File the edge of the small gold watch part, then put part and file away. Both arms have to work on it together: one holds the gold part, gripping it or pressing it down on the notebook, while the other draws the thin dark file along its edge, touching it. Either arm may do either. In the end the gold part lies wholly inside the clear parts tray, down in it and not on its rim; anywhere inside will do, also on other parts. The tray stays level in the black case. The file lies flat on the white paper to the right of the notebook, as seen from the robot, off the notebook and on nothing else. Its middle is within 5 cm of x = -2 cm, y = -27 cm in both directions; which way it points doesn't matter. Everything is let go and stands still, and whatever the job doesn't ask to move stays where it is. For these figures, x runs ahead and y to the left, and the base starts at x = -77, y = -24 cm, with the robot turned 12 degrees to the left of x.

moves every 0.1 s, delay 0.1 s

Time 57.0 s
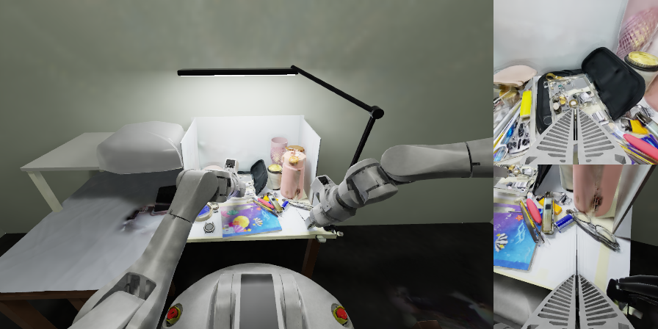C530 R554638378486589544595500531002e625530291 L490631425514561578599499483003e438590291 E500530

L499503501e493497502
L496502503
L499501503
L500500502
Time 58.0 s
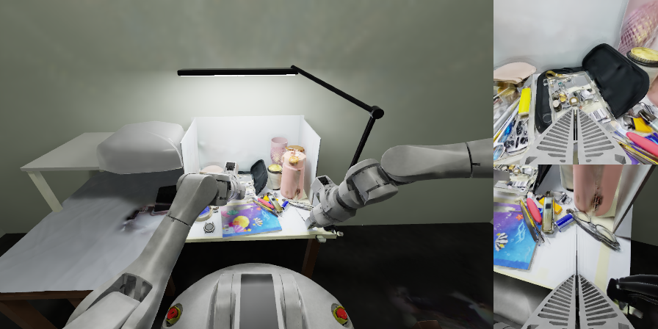C530 R554638378486589544595500531002e625530291 L490633425514560579599499483003e436590291 E500530

hold
R499500498
R498500496
R499500495
R501500497
hold
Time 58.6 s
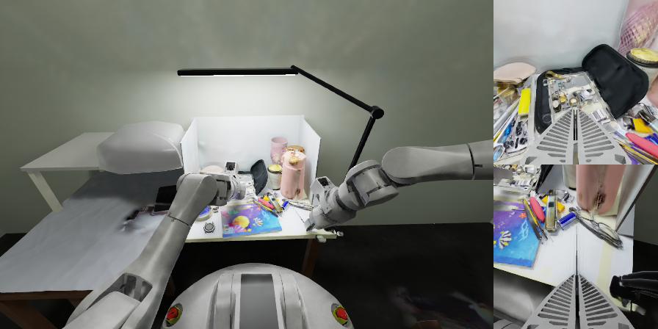C530 R553638376485589544595500531002e625530291 L490633425514560579599499483003e436590291 E500530

hold
hold
hold
hold
hold
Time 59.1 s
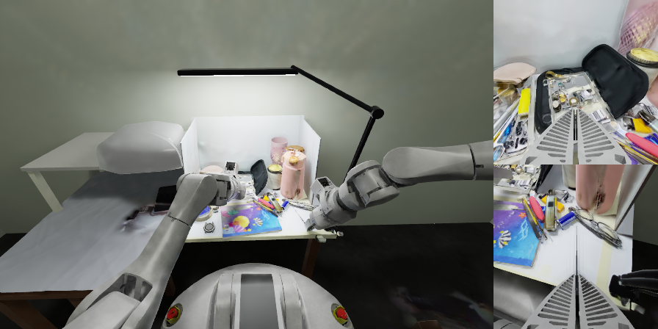C530 R553638376486589544595500531002e625530291 L490633425514560579599499483003e436590291 E500530

R500500500500500499514 L500501500500500500514
R500500500500500500511 L500501500500500500511
R498500500499500500508 L500501499500500500509
hold
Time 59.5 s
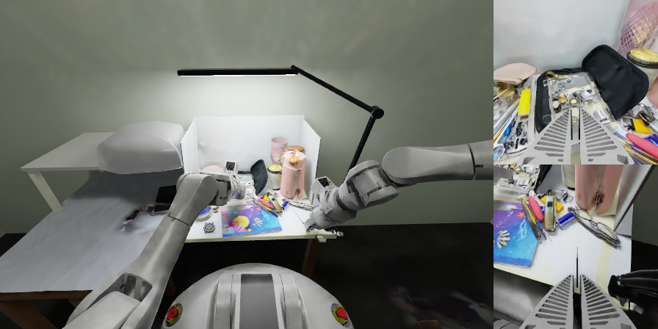C530 R554638376486589544595500531011e625530291 L490632425514560579599499483013e436590291 E500530

hold
hold
R500497499 L500494499
R500493500 L500487499
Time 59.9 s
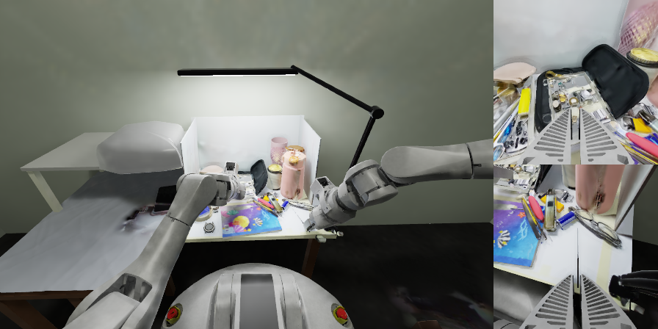C530 R554638376486589543595499531011e625529291 L490632425514560579599499483013e436590290 E500530

R497484499 L498476490501500500500
R495477498 L497467482504501500500
R489470494 L497466472505503499500
R484466491 L494468467505503499500e481509475
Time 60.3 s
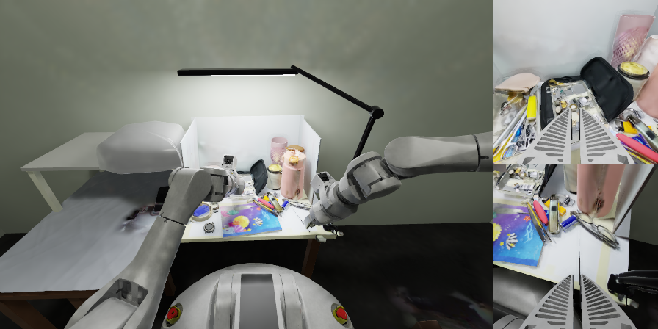C530 R552630374487589543595500530011e625527291 L489619419516556581598498481013e434592287 E500530

R485472493 L493476472504502500500e482506480
R489480495 L492483480504502501500
R494490498 L495493490
R497495500 L498500496
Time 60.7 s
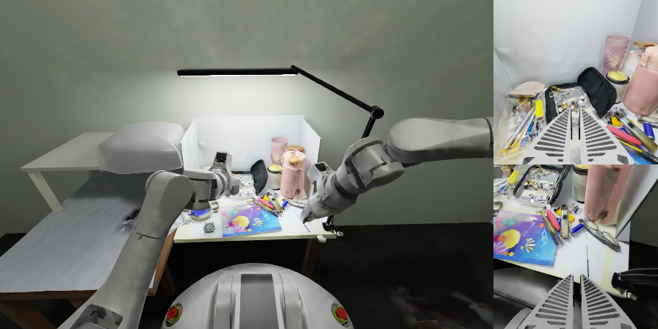C530 R547622371487589543595499531011e625524291 L488611411519551584598499478013e429594280 E500530

R499498501 L500502499
hold
hold
hold
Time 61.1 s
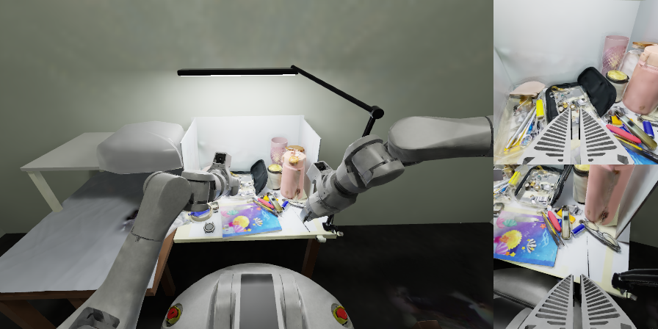C530 R547622371486589543595499531011e625524291 L487611411519551584598499478013e429594280 E500530

hold
hold
hold
hold
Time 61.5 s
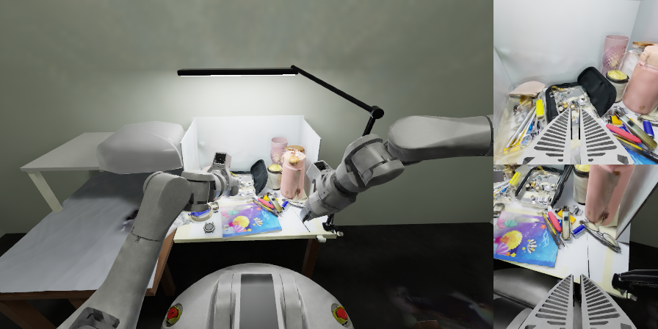C530 R547622371486589543595499531011e625524291 L487611411519551584598499478013e429594280 E500530

hold
hold
hold
hold
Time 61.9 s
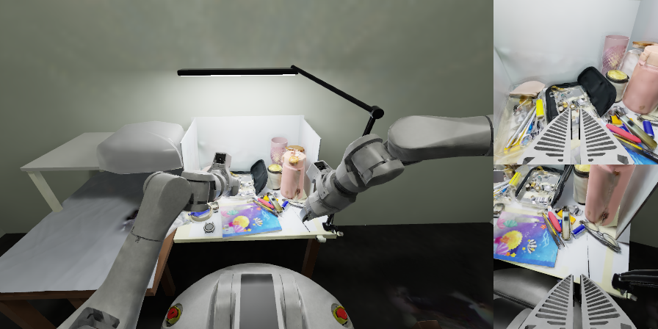C530 R547622371486589543595499531011e625524291 L487611411519551584598499478013e429594280 E500530

done
